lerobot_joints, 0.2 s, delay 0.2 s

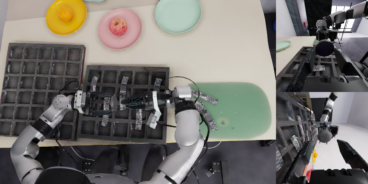R joints -78 -49 82 45 -69 -70 -77, 273 -47 140, -11 99 -1, 1 1 100, 64. L joints -54 55 -60 11 -67 -16 -57, 275 9 139, -1 -100 -2, -100 1 2, 47. Camera 147 -203 867, 22 16 -96, 2 -99 -16
{"right_j1.pos": -77.7, "right_j2.pos": -48.8, "right_j3.pos": 81.8, "right_j4.pos": 44.7, "right_j5.pos": -69.0, "right_j6.pos": -70.2, "right_j7.pos": -76.8, "right_grip.pos": 79, "left_j1.pos": -53.8, "left_j2.pos": 55.3, "left_j3.pos": -59.5, "left_j4.pos": 10.7, "left_j5.pos": -67.3, "left_j6.pos": -15.8, "left_j7.pos": -56.8, "left_grip.pos": 58}

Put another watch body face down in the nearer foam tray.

{"right_j1.pos": -77.9, "right_j2.pos": -48.0, "right_j3.pos": 81.0, "right_j4.pos": 44.0, "right_j5.pos": -65.8, "right_j6.pos": -70.1, "right_j7.pos": -72.5, "right_grip.pos": 80, "left_j1.pos": -53.9, "left_j2.pos": 55.3, "left_j3.pos": -59.5, "left_j4.pos": 10.6, "left_j5.pos": -67.4, "left_j6.pos": -15.8, "left_j7.pos": -56.8, "left_grip.pos": 45}
